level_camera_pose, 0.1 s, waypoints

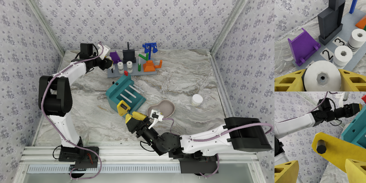R -28 602 233, -68 -10 73, 38 80 47, 57. L -185 705 639, 49 59 64, 77 6 -64, 36. Camera 855, -1 86 50, 100 1 0
R493651308432490573538580547057 L454676410549559564577506436036

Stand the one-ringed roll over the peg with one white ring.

R493650308433490573538580546056 L454677410549558565577506436000
